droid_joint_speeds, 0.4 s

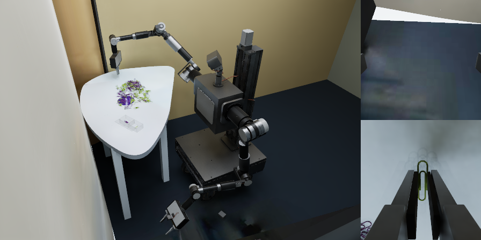R joints 52 53 -72 -58 -40 -88 -154, 552 -735 45, 0 0 -100, -53 -85 0, 6. L joints -80 -90 103 -100 14 45 -18, 633 398 -470, 73 -1 -68, 0 -100 2, 82. Torso joints 151. Base. Head -31 33. Camera 954 1304 1114, -34 -72 -61, -90 43 0

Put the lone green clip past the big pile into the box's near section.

[0.02, -0.02, 0.11, 0.02, -0.08, -0.06, 0.02, 0.98, 0.00, 0.00, 0.00, 0.00, 0.00, 0.00, 0.00, 0.00, 0.000, 0.000, 0.000, 0.000, 0.00, 0.00]
